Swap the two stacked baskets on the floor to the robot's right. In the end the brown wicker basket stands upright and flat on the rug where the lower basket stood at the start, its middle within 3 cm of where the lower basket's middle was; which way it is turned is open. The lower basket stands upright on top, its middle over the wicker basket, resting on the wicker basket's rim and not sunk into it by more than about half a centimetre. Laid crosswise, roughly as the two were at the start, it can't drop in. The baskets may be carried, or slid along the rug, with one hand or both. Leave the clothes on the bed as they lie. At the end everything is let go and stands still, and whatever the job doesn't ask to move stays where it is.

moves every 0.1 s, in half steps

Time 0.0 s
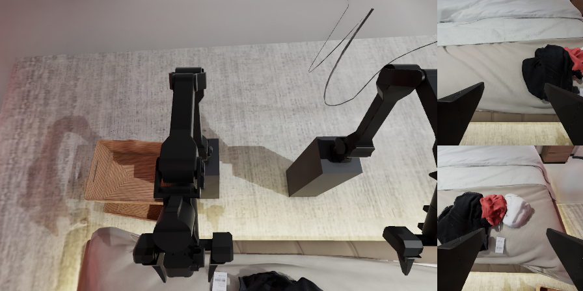C569 R488651237503563422400501497086 L612651242500564423400499499087

R492506497502502500500
R470518492508506505500
R441538486516514507500
R409558486523520512500
R382576492531524512500
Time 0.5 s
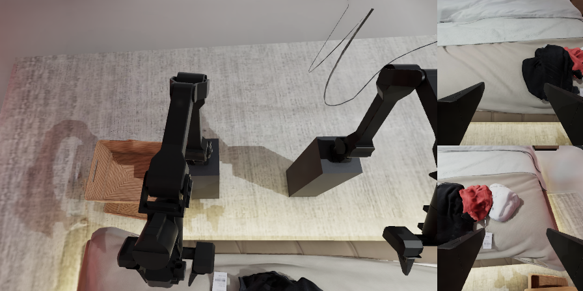C569 R474660235491572432400495508086 L612651242500564423400499499086

R359594506539528511500
R342604525544532507500
R330612548548532503500
R330616574550532497500
R339620599551530490500
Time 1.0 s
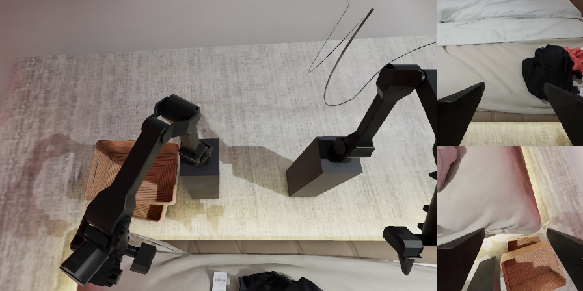C569 R434688247476593471406485529086 L612651242500564423400499499086

R353620624549530483500
R376616640546528477500
R399608649542526473500
R426596647534524470500
R448584641528522470500
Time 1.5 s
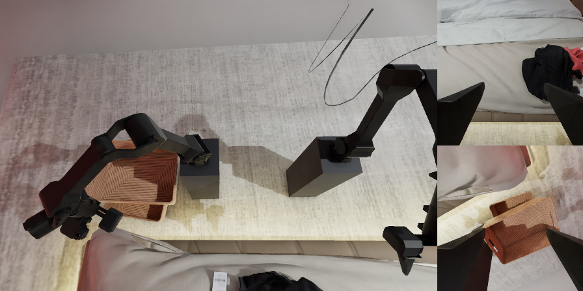C569 R408715283496599510412492546086 L612651242500564423400499499086

R467570624522518473500
R483556603516514477500
R493540576509510481500
R497524544505506488500
R497508516
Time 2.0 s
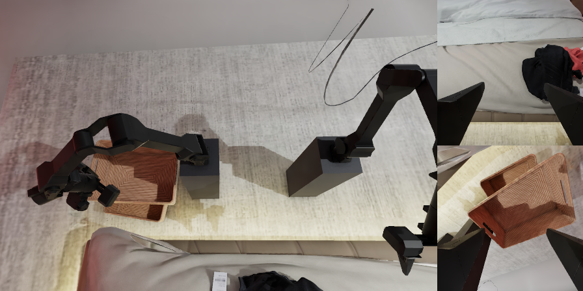C569 R405726303514597519416501554086 L612651242500564423400499499086

hold
hold
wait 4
R498510494498498500500
R493536483494490502500
R488570471490482503500
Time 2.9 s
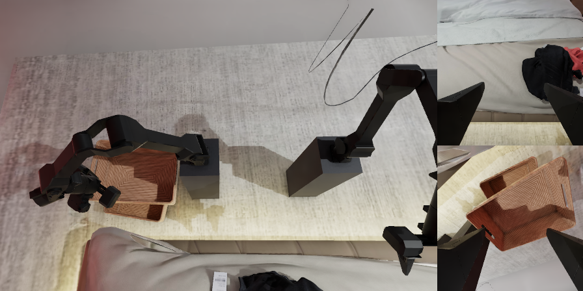C569 R404731301512598518414501551086 L612651242500564423400499499086

R487598461486474503500
R491614453484470505500
R497620452483466507500
R505614456485466507500
R509598463486470505500
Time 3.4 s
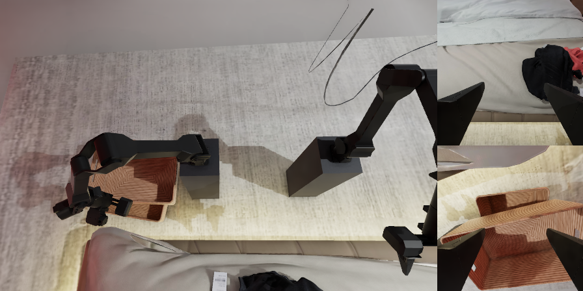C569 R404758290504600506403502526086 L612651242500564423400499499086

R512576473490476505500
R509546485494486504500
R506520494498494500500
R500504498
hold
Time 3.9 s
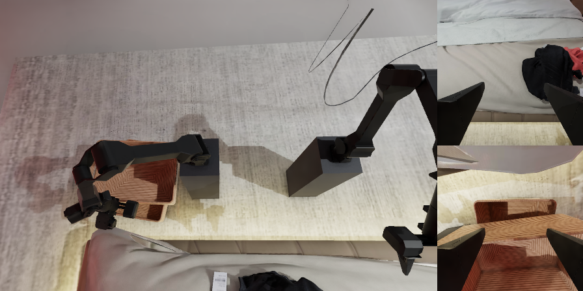C569 R405767287503600503401502517086 L612651242500564423400499499086

hold
hold
R500512502
R502524504
R498522504
R499522508
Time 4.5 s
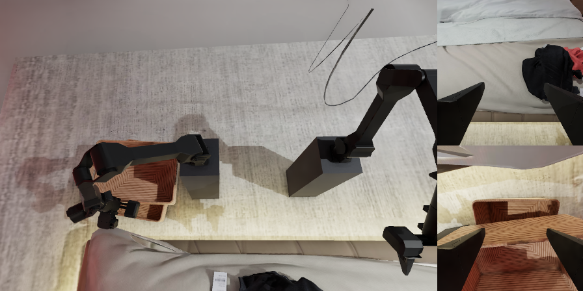C569 R405770288503600503401502517086 L612651242500564423400499499086

R499524512
R501526514
R501524512
R503514518
R504504526
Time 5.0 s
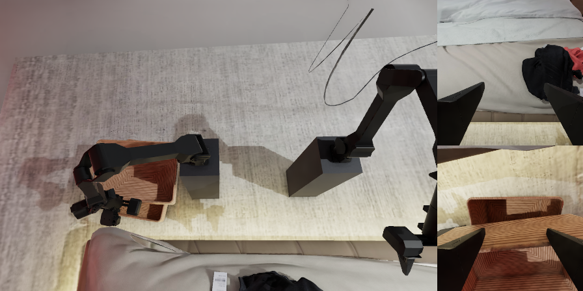C569 R405775291502600502401502517086 L612651242500564423400499499086

R506502532
R508502533
R506500528
R506500528
R504500526
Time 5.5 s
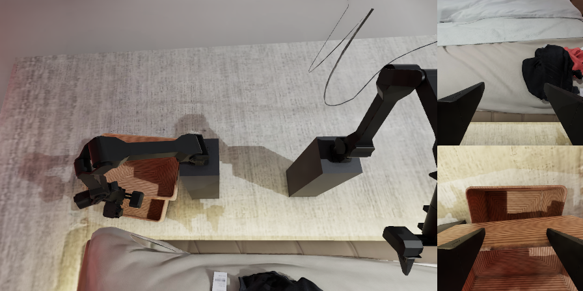C569 R407775298503600502401502517086 L612651242500564423400499499086

R506500526
R506500523
R505500520
R505500518
R503500516
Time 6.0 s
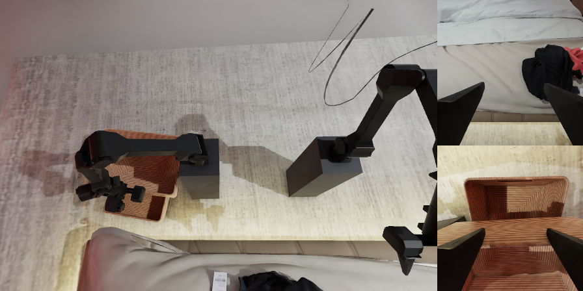C569 R408775303503600501401502517086 L612651242500564423400499499086

R505502514
R503500514
R503500514
R505500514
R503500512
